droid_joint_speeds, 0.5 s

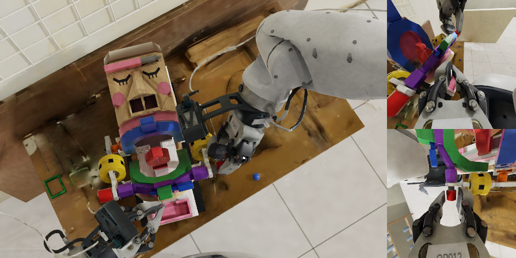R joints -2 -59 -40 -78 16 -50 43, 327 -91 232, -46 49 -74, 84 -3 -54, 26. L joints 88 -50 -29 -90 73 -10 27, 285 30 209, 43 -89 -17, -90 -43 -2, 0. Camera 175 1 1114, 25 -6 -97, -25 -97 0

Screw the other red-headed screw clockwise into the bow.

[0.01, 0.04, -0.01, -0.01, 0.02, -0.01, 0.00, 0.67, 0.00, 0.00, 0.00, 0.00, 0.00, 0.00, 0.00, 1.00]
